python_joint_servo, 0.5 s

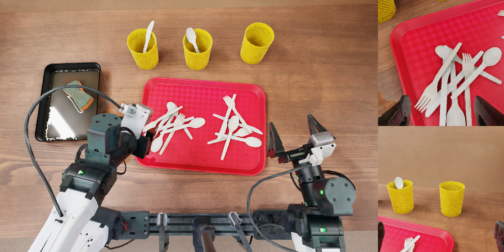R joints 0 1 2 0 -11 0, 234 -217 204, 98 18 2, 18 -98 -1, 95. L joints -15 51 27 -19 10 8, 261 149 129, 65 -36 -67, -47 -88 2, 57. Camera 55 30 790, 29 0 -96, -2 -100 -1
right.servo_j([0.004, 0.020, 0.032, 0.004, -0.195, 0.005])
right.gripper.move(0.095)
left.servo_j([-0.262, 0.893, 0.469, -0.326, 0.168, 0.144])
left.gripper.move(0.057)

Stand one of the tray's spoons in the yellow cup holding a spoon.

left.servo_j([-0.429, 1.323, 0.925, -0.640, 0.177, 0.307])
left.gripper.move(0.056)
